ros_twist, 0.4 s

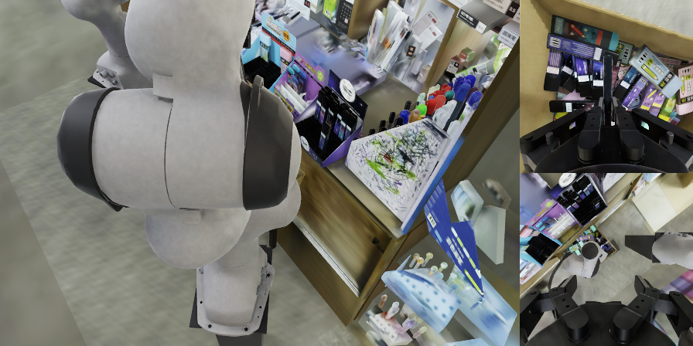R 184 -102 429, -1 -3 -100, -54 -84 3, 85. L 202 -14 -176, -6 11 -99, -35 93 12, 11. Camera -125 -739 925, 27 52 -81, 88 -47 0

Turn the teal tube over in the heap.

right_twist: {linear: {x: 0.000, y: 0.000, z: 0.000}, angular: {x: 0.00, y: 0.00, z: 0.00}}
right_gripper: {position: 0.085}
left_twist: {linear: {x: -0.020, y: 0.082, z: -0.012}, angular: {x: 0.62, y: 0.11, z: -0.34}}
left_gripper: {position: 0.000}
